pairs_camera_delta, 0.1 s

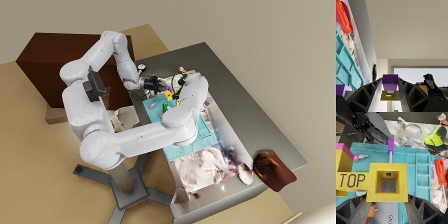R 66 -90 1192, -24 13 96, 88 -39 27, 36. L 3 -143 1294, 96 22 -17, -1 -59 -80, 19. Camera 1118, 0 -57 -82

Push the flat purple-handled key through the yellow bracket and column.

R: position x=+0 y=+3 z=+5 rotation rx=-0.1 ry=-0.1 rz=+0.0 grip=-16 | L: position x=+0 y=+0 z=+0 rotation rx=-0.1 ry=-0.1 rz=+0.0 grip=-15
